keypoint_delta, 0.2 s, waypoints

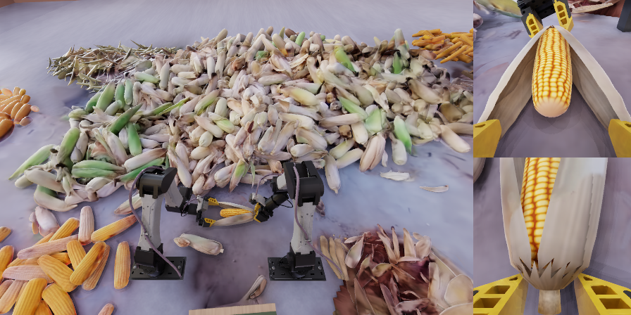R 72 909 368, -67 70 -24, 9 40 91, 36. L -134 908 384, 97 23 -7, -7 -1 -100, 85. Camera 943, -2 77 63, 100 3 0

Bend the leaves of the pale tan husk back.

R500500500502514533496485467 L506499507498503490501505507
